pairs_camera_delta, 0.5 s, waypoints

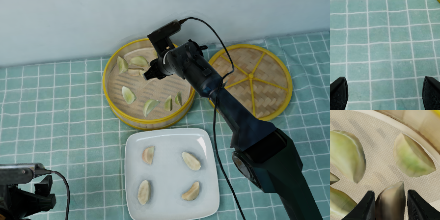R -12 -127 833, -25 -7 97, 85 -50 18, 26. L -273 147 586, -2 -28 96, 100 -3 1, 64. Camera 773, 0 -36 -93

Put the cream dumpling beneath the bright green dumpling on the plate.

R: position x=-3 y=-8 z=-11 rotation rx=+1.4 ry=-0.8 rz=+0.9 grip=-3 | L: position x=+0 y=+0 z=+0
